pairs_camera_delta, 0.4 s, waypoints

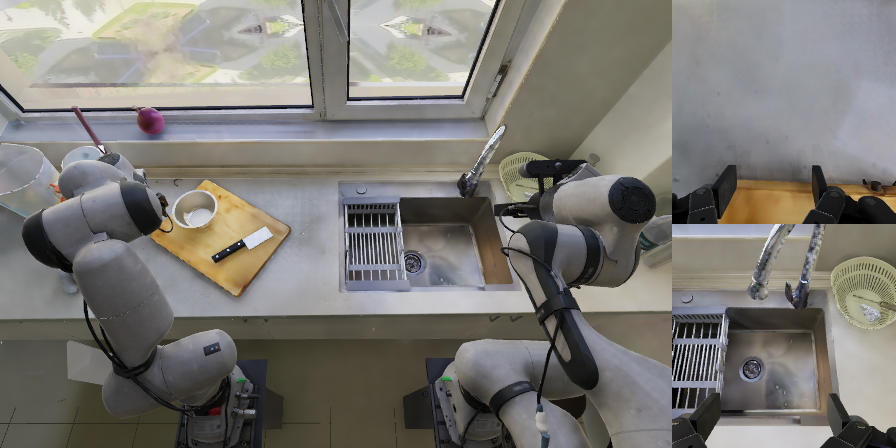R 435 -31 880, 2 1 100, 100 -1 -2, 89. L -637 -6 1309, -4 48 88, 53 -73 42, 66. Camera 1387, 0 -48 -88

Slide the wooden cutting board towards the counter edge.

R: grip=+1 | L: position x=+0 y=+1 z=+12 rotation rx=+1.6 ry=-0.9 rz=+0.6 grip=+1
